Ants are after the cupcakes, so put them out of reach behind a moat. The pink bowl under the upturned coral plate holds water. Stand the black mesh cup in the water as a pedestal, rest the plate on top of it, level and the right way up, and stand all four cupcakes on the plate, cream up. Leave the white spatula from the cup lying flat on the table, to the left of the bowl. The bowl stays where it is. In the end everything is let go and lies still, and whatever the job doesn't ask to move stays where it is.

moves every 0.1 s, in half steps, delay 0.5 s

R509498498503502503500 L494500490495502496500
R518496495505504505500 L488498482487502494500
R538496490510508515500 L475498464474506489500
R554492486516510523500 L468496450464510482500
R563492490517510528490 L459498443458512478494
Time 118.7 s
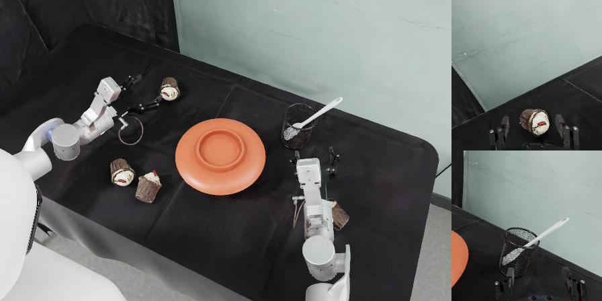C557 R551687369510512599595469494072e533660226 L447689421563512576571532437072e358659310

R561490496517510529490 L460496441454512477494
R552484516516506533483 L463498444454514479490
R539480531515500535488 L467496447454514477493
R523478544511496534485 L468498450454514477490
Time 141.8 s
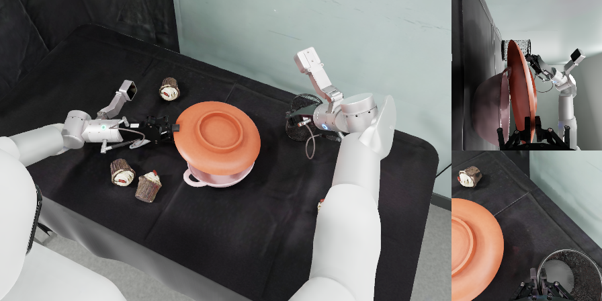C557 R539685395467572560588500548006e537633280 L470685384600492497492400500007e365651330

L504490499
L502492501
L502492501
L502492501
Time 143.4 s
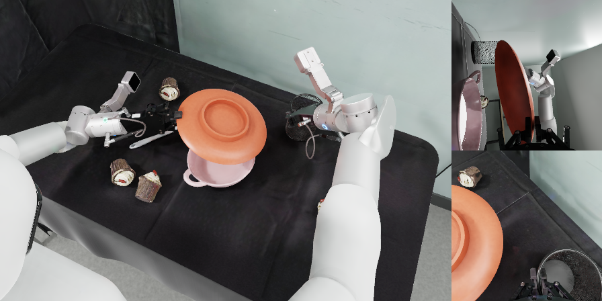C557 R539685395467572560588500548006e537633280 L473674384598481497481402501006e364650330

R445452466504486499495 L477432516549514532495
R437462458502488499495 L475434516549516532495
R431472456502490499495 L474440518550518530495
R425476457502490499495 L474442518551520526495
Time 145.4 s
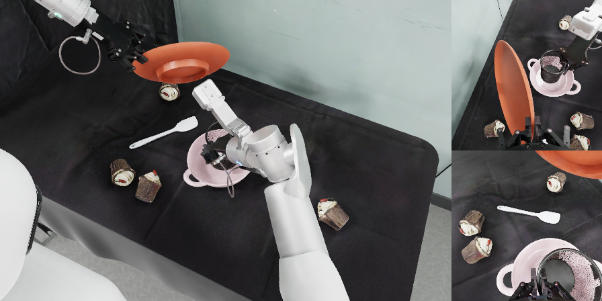C557 R489682369455572553576499566006e536652259 L457639395566575501483517403006e350605346

R498504499 L495548496554500500495
L497552497554496500495
L500554494551492502495
L498556491546488504495
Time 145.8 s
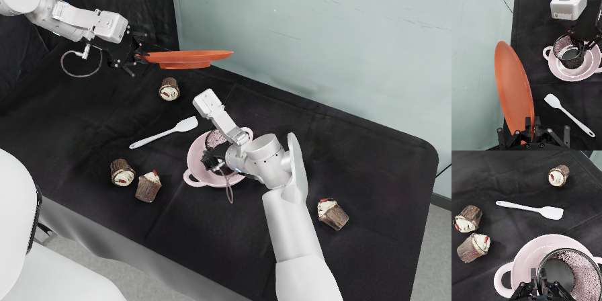C557 R488688369455572553576499566006e535654258 L456642397568570523470555422006e343606342

L501542488530492504495
L506530485516498502495
L504512495508498500496
L503508497
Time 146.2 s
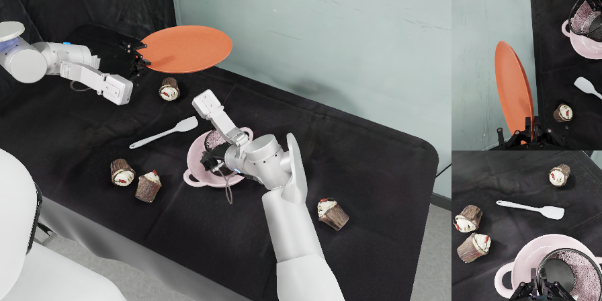C557 R488688369455572552575500566006e535653258 L456649400567553552472583452006e338609336

hold
hold
hold
hold
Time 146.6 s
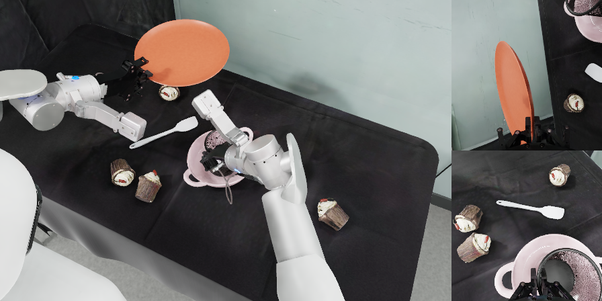C557 R488688369455572552575500566006e535653258 L455656399562542566472591469006e338612336

hold
hold
R496508501
R491518504
R489522501
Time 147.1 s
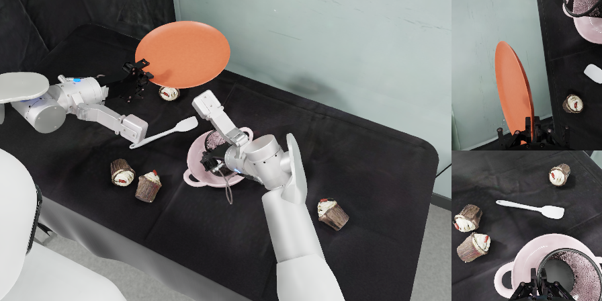C557 R488688369455572552575499566006e535653258 L456656399562542566472591469006e339613336

R492520500
R496512499498500501527
R496506499498500501527
R496502499499498502521
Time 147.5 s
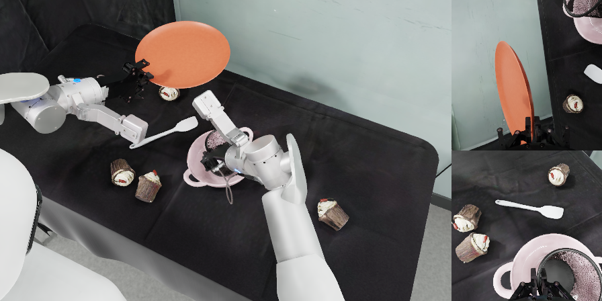C557 R488689369455572553576499565006e535653258 L456657398562542566472591469006e339613336

R496500499500498500505
hold
hold
hold
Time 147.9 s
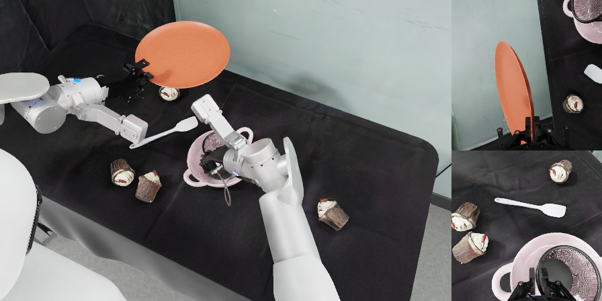C557 R487692369455573552576500565019e534654258 L456657399562542566472591469006e339613336

R501492498
R503484497
R511460489 L502504492500504500495
R517440484 L506510487499508502495
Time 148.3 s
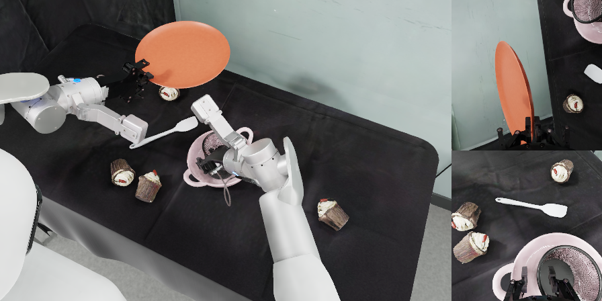C557 R487693369455572552575500566031e534654258 L456657399562542566472591469006e339613336

R551438472500500494500 L511522474499516502495
R579444461497498487500 L516532463499522502495
R609470459495498480514 L518540455498526501495
R619494458494498478514 L521540452498530501495
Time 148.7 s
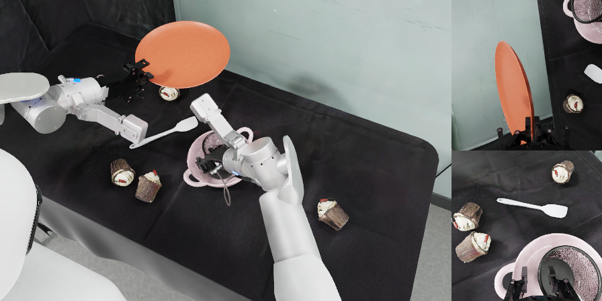C557 R487690368455573551575500566031e535653258 L456657398563542566472591469006e339613336

R624512455492498477517 L521540452499530504495
R622516457490498476510 L521538452499530504495
R624522457488500476513 L525534455498532501496
R624524457488502476509 L524532459498532499495
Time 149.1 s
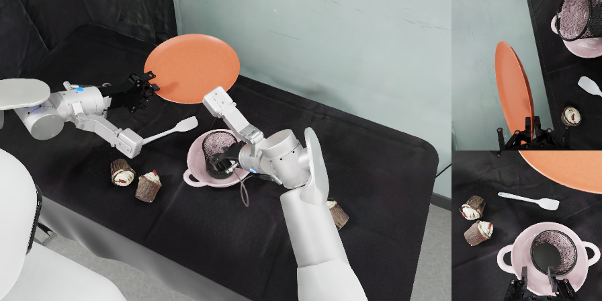C557 R498680361458576549574497567033e544647254 L460661391571542556467591474006e338613336

R624528457486502475513 L518530465500528500495
R621530458486502475509e524450480 L517530467499528502495
R612532462485502477509e520456489 L513524475498526501496
R608532463484504477505 L511518484500522500496
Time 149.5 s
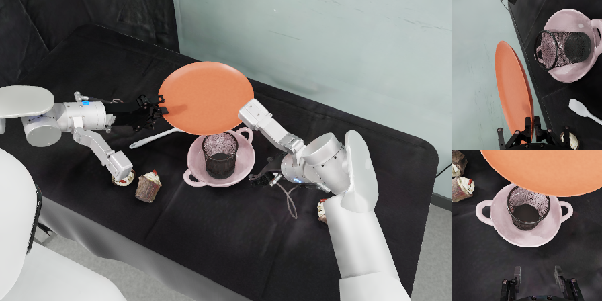C557 R522682352470585543571490569053e553636247 L465669381582544538461590481006e339614336

R578532472485504479500 L508512494500514500496
R557532480486502484500 L505508497500510500496
R527526491490502491500
R511516499495502495500
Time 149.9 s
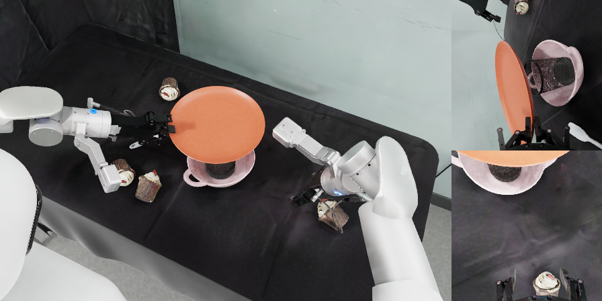C557 R546688344486593535569485570067e558628243 L469675373588544518457590490006e341615338

R502508501e504488507 L502496501
Re505486505 L502496499
R506498500
hold
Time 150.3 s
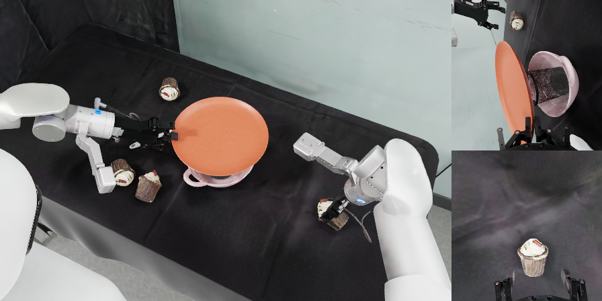C557 R561694338499597525569482570070e560624243 L470678371589544509456590495006e343616339

hold
hold
hold
R501514502 L500514500
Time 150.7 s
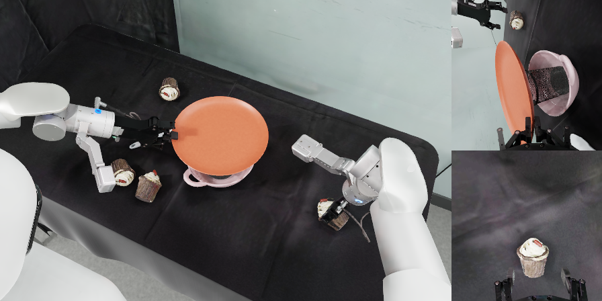C557 R562696339501597523569482571070e560623245 L470678371589544509456590495006e343616339

R500526506498498499500 L501526502
R495546509 L499534502
R494560513498498501500 L498532501
R495556509 L498526501
R494544507 L498520501
R496536505 L500516500
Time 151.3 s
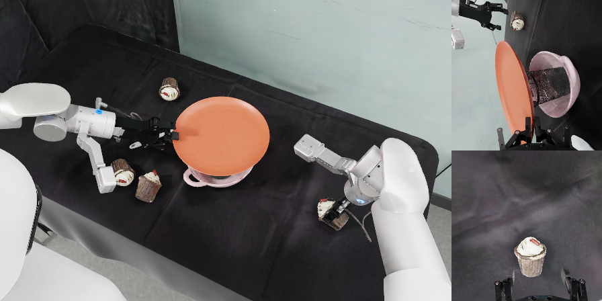C557 R563697339502597523569482570070e559624245 L471678371589544509457590495006e344617339

R496532505 L500516500
R495520503498500501466e497500512 L498512499
R496508501499500502466 L498506501
R499498502500498500477 L498502501
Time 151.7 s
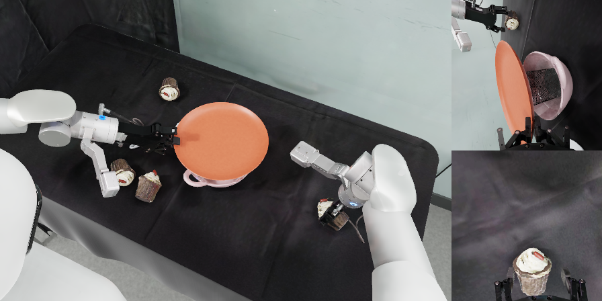C557 R563707341501597522568483571070e557627249 L471683371589544509456590495006e345619340

R499500502500498500488
R499500502500500500488
R499500502500500500488
R499484502
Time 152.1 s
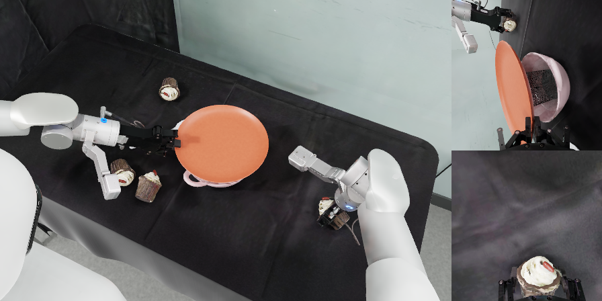C557 R562712342500598521569484571055e556629251 L471685371589544509456590495006e346620340

R500468500
R502450501
R502442501
R501462502
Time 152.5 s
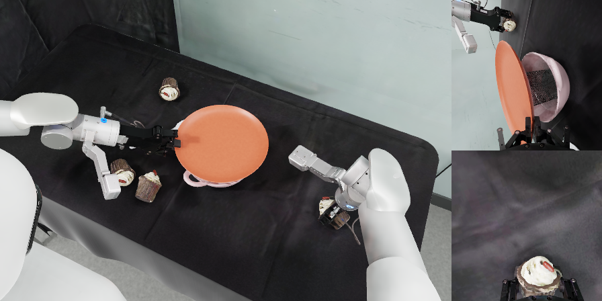C557 R562712342500598521569484571050e557628251 L471686371589544509456590495006e346620340

R503486503
hold
hold
hold
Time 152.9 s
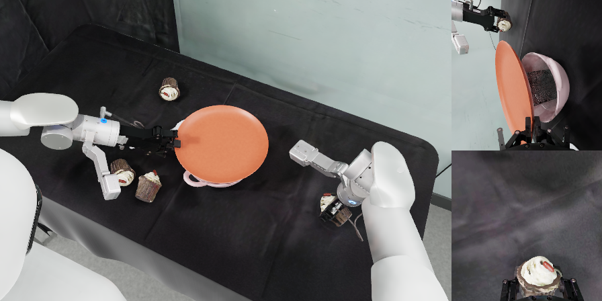C557 R562705342500598521568485571050e558626251 L471686371589544509456590495006e346620340

L500500500501498498531
L500500500501498498531
L499504498498500499524
L501502498500502500506
hold
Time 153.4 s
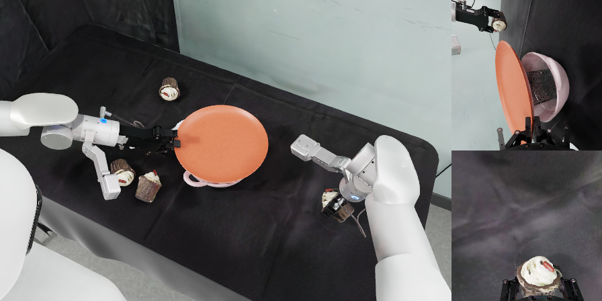C557 R562702342500598522568484571050e558625250 L471686371589544509456590495006e346620340

hold
hold
R495488503505498505490 L494498498
R490474506509498511490 L488494497
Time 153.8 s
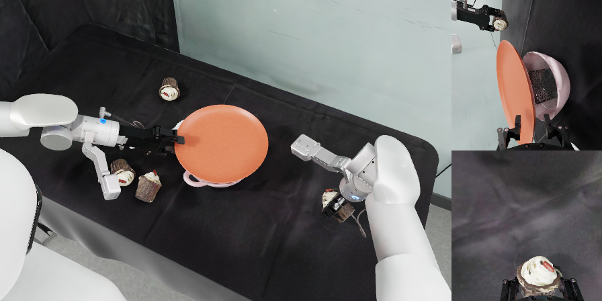C557 R562702342500598522568484571050e558624250 L471686371590543509457590495035e346620340

R468452520518496524490 L470486496
R445436533524494534490 L458480495
R435428542531494539490 L458480503495492511505
R427432546533492544490 L465482507488484520505
R425440546533492544490 L472500505488480528517
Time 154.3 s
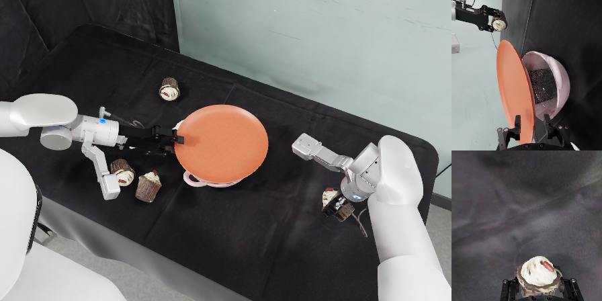C557 R562700343497597524568485571050e559624249 L470685371590543509457590495035e345619340

R428446545532494544490 L471528500488478536515
R422452543531494546490 L459532483489480539518
R421458545533494546490 L449524474491480539511
R422466543533494546490 L442518470495480542514
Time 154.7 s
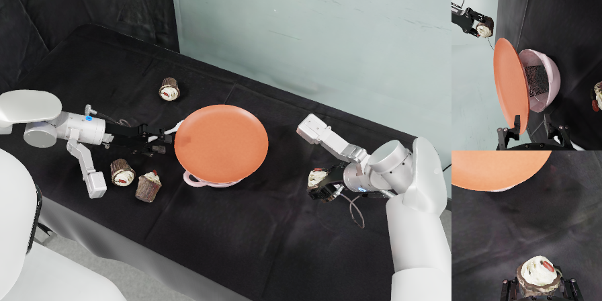C557 R549687350471587541568489572050e559625245 L463683371587549511452587490038e340616337

R420470542531494548490e471544521 L442514468499482543509
R422482541531496548490e462550531 L447510467501484542506
R425496540531496546490 L453508468503486542500
R437514533524496540490 L466510474506486539500
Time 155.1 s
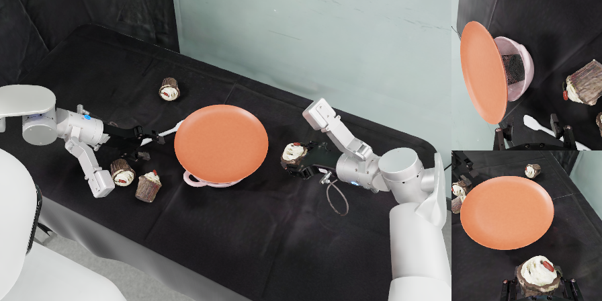C557 R534674360444560557567493574050e557631244 L454689370567572519433570473059e339613336

R448524529520496534490 L475514479507488535500
R469520521511498520490 L490514485503492526500
R482514514502500507490 L500510494504496516500
R494502507 L502504501502498507500
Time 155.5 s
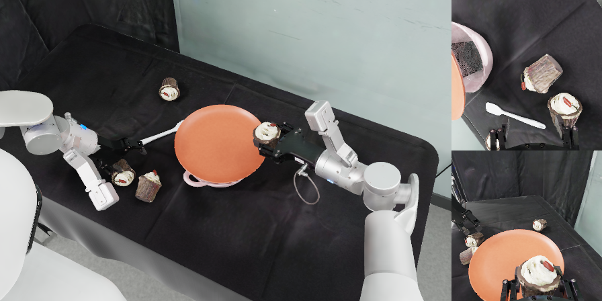C557 R518667369427522565566497575050e550640249 L440693365536589526419544461071e340612338

R495500503
hold
hold
hold
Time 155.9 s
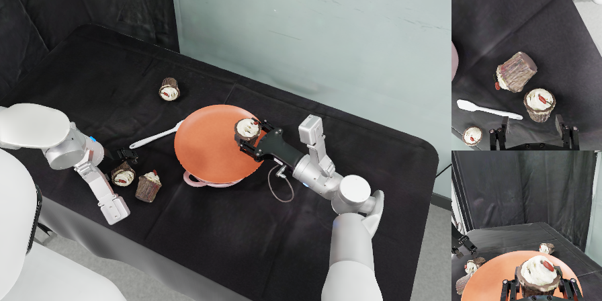C557 R510671373423501564564501577050e541648257 L435696361513594532415527455071e349614344

hold
hold
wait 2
R503506505 L498512501
R506514510 L495524503501500504500
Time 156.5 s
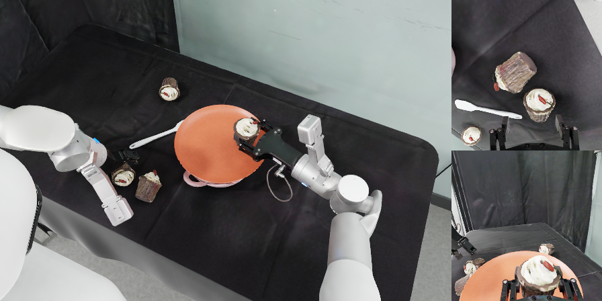C557 R509671374423500564564500577050e541648258 L435696361511594533415525455071e351614346

R506516510 L491546504498500506500
R504516509 L493560504498500506500
R502514507 L491554504498500506500e520506510
R501512504 L495544503e520502512
R499510502 L499530510
R500508500 L498528508499500502500
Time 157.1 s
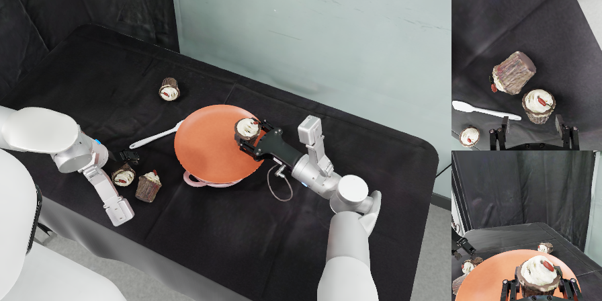C557 R510673375423500564564500577050e540648260 L435699362510594533414525455071e352615346

R498504499500500500522 L498520499499500502466
R498502499500500500522 L499510498499500502466
R498500499500498500516e505492504 L501502498500500500478
Re507492504 L499502498500500500488
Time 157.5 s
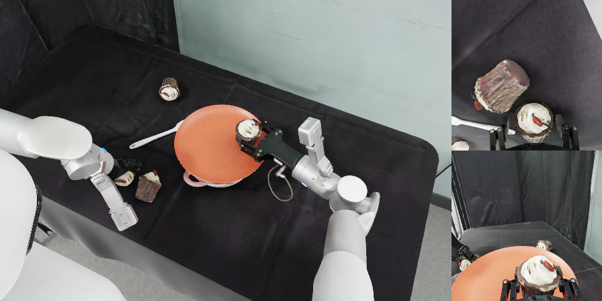C557 R511676376424500564564500576050e538648263 L434709364507594532414522455071e355617347

L499502498500500500488
L499502498500500500488
hold
L498484499
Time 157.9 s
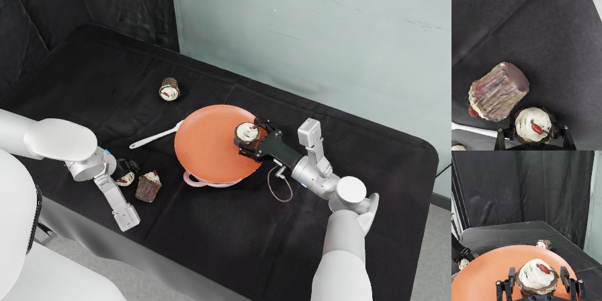C557 R510676376424500564564501576069e538648263 L434711364506594532414521454050e357618348

L500468500
L501450504
L503440505
L503462505
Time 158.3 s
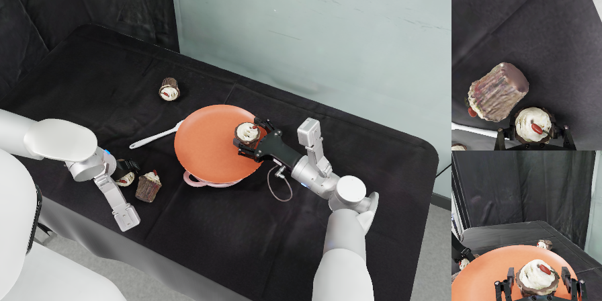C557 R510676376423500564564500577070e538648264 L434711364506594532414521454050e356617348

L503486505e503484505
Le505488505
L501496502
L502496501
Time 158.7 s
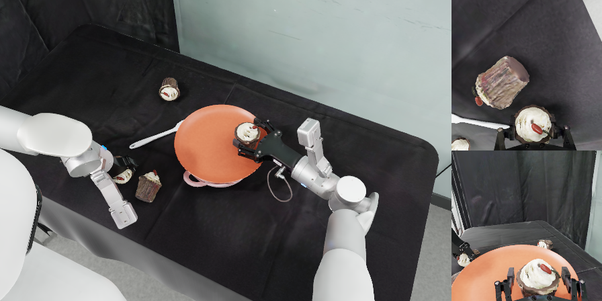C557 R510676376423500564564501577070e538648264 L433705363506595532413520454050e355615348

hold
hold
hold
hold
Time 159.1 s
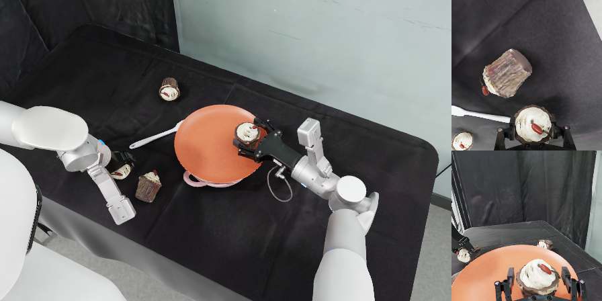C557 R510676376423500564564501577070e538647264 L433702364506594532414521454050e355612348

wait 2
R507498496 L502492501497498497490
R513496491 L506482502493496494490
R532488474 L521458514490488485490
R546480459 L534442522485484477490
R534476451510494480500 L547436534483480472490
R507470450522486458500 L552438537481478470490
R485474448528478452500 L555442540481478470490
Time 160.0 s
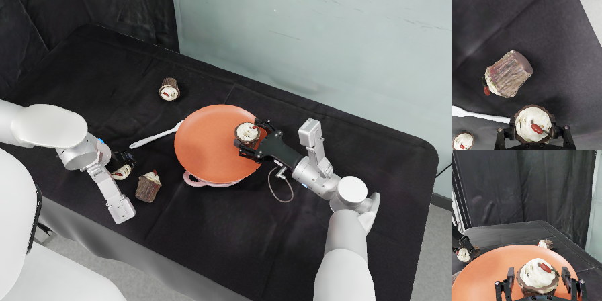C557 R511676376423500564564500577070e539647263 L434701363507595530414521453050e354611348

R473484447526476449500e544456460 L552450537479478471490e501496502
R464494449524474449500e539456465 L556456536479478471490e507502504
R460500448524472449500 L559456535481480470490
R458502455523470452500 L560462531479480469490
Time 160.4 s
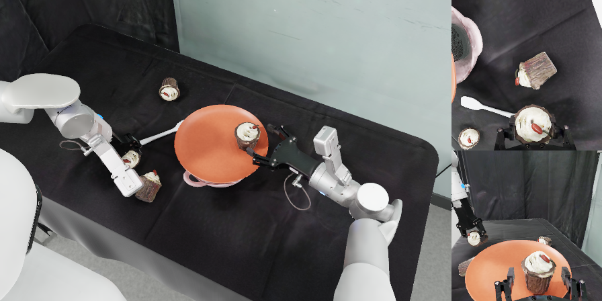C557 R517672367421505561561490579070e545645256 L442690366520596519424527441050e351610347

R458506457523468452500 L559468528477478471490
R456510463525466453500 L561470529477478471490
R454514463523464454500 L561472527479480471490
R453518466522464456500 L561476527479480471490
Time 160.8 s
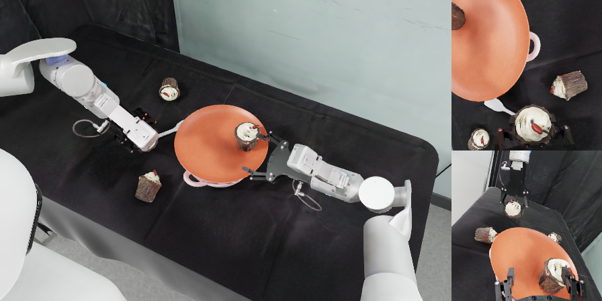C557 R512670357417526549535456582070e553637248 L454679372539592508441531425050e352610347

R453520468524462459500 L563480526477480471490
R450524470524460459500 L564486524476480473490
R448524471525460461500 L566490524476480473490
R447526473526458464500 L566496522477480471490
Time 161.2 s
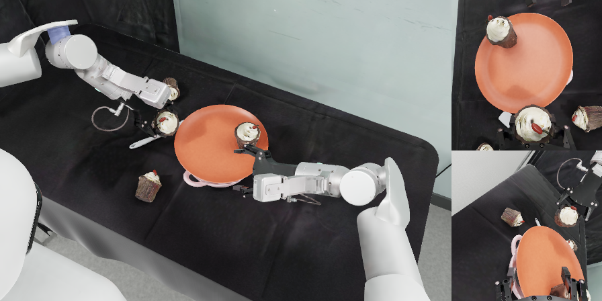C557 R504674348420548536496436577070e555633246 L467671378558582501460529413050e355614348

R449530476525458463500 L563502519477478471490
R448530478526456466500 L558514514477478471490
R450528478528454466500 L555522513477480471490
R454526479526458472500e491508516 L540532507479484478490
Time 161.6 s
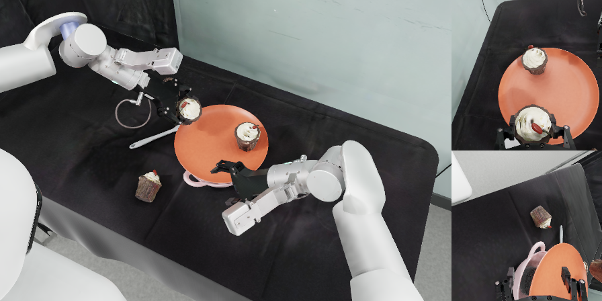C557 R496680341431568525455433559070e556632248 L481666383574567498479520404050e360621348

R455524482523462475500e492506512 L528534504485488486490
R471516486517472482500 L516524502492494492490
R475506491511482491500 L508516500
R489504495505492495500 L503508503
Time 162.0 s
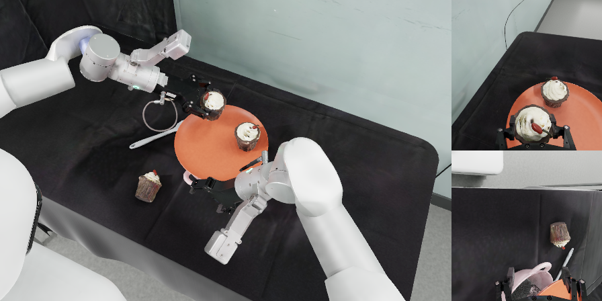C557 R488686337446582520423442527070e554634251 L494666387587549501497507400050e366630347

R490500497 L502506501
R494500498
R496500499
R496500499
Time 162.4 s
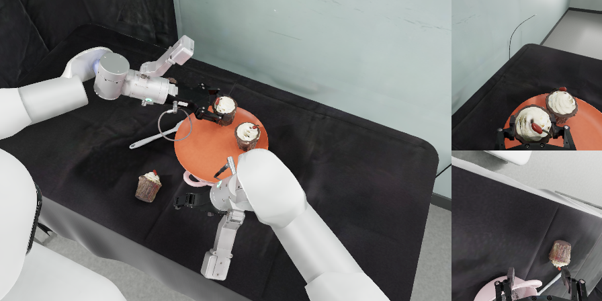C557 R482691334456587522411455499070e552636253 L499670388592540503504498400050e370636345

R496500499
R496498499
hold
hold
hold
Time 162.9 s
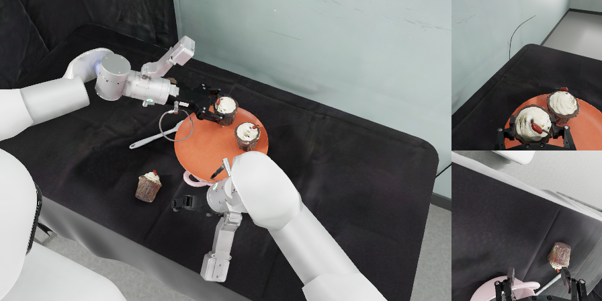C557 R481691334456587522410456497070e552636253 L500671388592540503505498400050e371636345

hold
L498512499
L498524501
L498528501
L500524500
L501512498499500502523
L499506498499500502523
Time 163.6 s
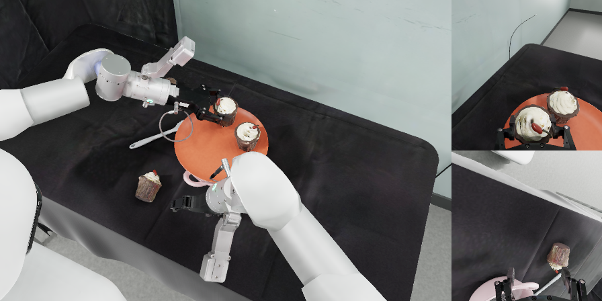C557 R480691334456587522410456496070e552636253 L500671388592540503505498400050e371637345

L500500500500500500516
hold
hold
hold
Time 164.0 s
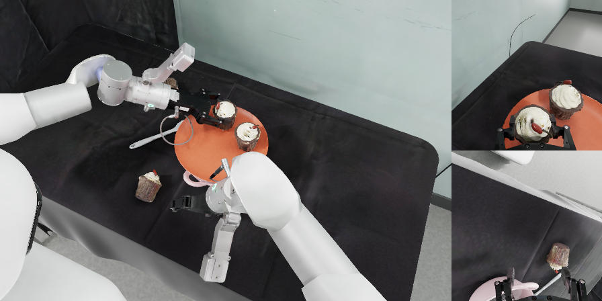C557 R480691333456587522410456496070e552636253 L499676388592540504505498400052e372638344

hold
hold
hold
hold
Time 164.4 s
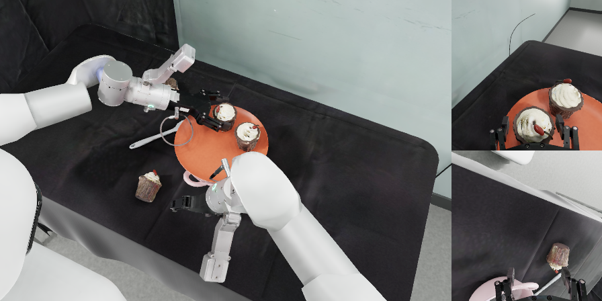C557 R480691333456587522410456496070e552636253 L499676388592540503505498400071e371638344

hold
R491502504498502501500 L494496500
R482502505496504501500 L488490499
R462504510492508500500 L467476499
R444506516488512499500 L450464501
R429506524484514498500 L438464521512510509500
R427504532485516496500e460488586 L434468536524520517500
R434500546485516494500e455472596 L439482564535524522500
R445500556484514489500 L446504576539528525500
R460498564487512488500 L454516579538528527500
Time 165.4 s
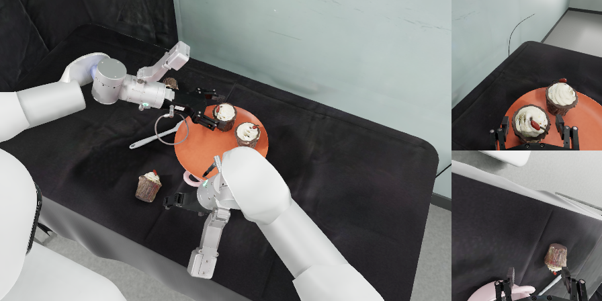C557 R475692335457588520411455503070e549637259 L496673388592540503504498400071e368636344

R469498566489510489500e445452580 L459516574538530527500
R487502563493508488500e454442568 L463518569538530527500
R502504563496506484500 L465518569538530527500
R504514545497506487500 L466520565536530528500
